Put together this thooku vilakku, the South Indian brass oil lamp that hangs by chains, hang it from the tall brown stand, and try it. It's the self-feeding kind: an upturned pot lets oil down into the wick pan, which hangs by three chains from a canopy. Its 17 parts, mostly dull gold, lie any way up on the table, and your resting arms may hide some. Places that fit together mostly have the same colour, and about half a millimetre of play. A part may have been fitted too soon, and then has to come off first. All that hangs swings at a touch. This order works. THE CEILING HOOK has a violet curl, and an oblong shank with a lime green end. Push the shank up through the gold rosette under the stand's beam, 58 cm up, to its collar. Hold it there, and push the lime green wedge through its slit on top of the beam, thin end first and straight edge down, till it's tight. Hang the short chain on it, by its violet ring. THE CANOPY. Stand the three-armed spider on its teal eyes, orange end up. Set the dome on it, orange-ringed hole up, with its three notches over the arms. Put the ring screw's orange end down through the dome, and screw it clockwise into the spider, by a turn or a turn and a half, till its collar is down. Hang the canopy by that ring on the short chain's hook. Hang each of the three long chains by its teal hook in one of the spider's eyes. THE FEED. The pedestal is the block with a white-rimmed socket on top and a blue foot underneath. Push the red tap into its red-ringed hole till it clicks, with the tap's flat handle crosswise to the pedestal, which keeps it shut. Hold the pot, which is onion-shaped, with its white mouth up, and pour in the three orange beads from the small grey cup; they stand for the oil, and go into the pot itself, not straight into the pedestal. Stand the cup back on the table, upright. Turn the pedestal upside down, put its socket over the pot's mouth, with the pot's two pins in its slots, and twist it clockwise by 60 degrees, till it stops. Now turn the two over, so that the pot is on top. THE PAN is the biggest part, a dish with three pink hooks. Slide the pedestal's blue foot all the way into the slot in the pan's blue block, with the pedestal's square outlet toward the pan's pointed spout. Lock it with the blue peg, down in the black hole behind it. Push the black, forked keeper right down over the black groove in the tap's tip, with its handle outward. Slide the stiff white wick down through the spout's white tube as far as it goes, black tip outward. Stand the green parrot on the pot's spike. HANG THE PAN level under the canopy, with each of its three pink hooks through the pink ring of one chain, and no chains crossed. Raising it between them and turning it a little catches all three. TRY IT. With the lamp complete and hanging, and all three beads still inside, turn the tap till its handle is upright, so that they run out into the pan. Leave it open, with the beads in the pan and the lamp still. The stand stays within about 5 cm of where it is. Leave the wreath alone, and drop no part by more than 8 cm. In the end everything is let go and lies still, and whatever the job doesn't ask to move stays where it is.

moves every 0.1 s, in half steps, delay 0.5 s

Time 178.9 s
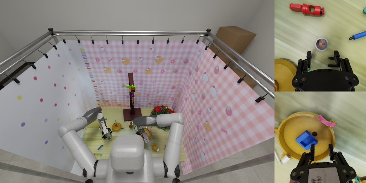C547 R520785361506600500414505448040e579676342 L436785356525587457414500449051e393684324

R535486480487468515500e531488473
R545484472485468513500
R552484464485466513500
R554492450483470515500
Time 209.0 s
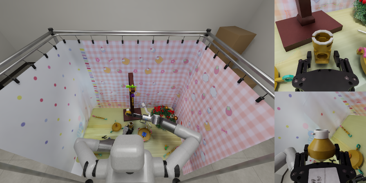C547 R485727388404505527521577561057e611704324 L492786384534526590594500465050e399732319

L500500502500502500474
L498498502502500500484
L498500502502500500489
L500502500500500500489
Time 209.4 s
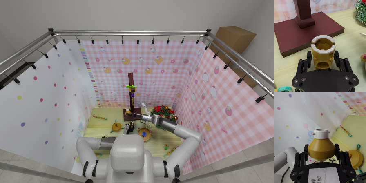C547 R485727388404505527521577561057e611704324 L494787389534526590594500465050e401733321

L500500498500500500489
L500464498
L500430500
L500442506
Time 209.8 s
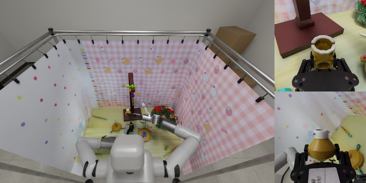C547 R485727388404505527521577561057e611704324 L494786389535525590593500464036e401732321

L500476504
hold
hold
L484472503508500510490
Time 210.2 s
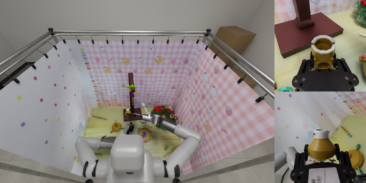C547 R485727388404505527521577561057e611704324 L494783388535526590593500464036e400731321

R502498500502502500490 L470446507517498521490
L472442509519498519490
L474444507517500519490
L468438507519498521490
L470442509517498517490e477484483
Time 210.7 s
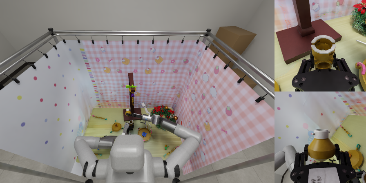C547 R485727388404505527521577561057e611704323 L494777389535525591593502464036e398728321

L472446507517500519490e475486479
L466440508521498523490
L472450509517498517490
L473452513519500519490
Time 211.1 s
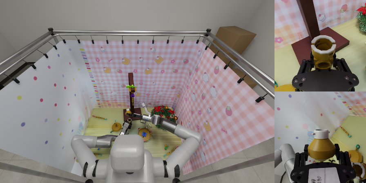C547 R486727388404505528522576561057e611704323 L488766390530518594592520466036e395723321

L467446517523502527490
L465446522525502529490e475476475
L465450526527504529490e477478473
L469464531525504529490
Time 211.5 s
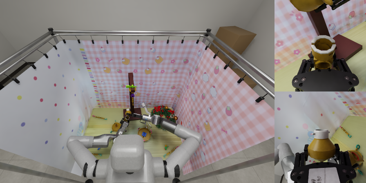C547 R486727388404505528522576561057e611704323 L482755392528510596588537471036e390719317

L468470535525504531490
L472478537525506531490
L472484539525506531490
L476488541523508531490
